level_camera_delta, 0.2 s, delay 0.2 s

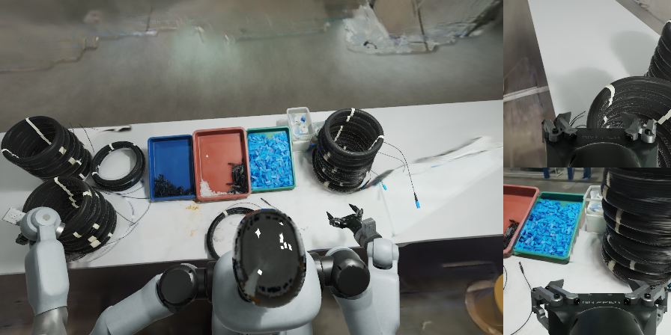R 346 1184 448, -26 57 78, 95 0 32, 102. L -827 1037 324, -68 71 20, 29 0 96, 81. Camera 1371, -1 88 48, 100 2 0

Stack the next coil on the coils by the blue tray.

L495524503501502500490
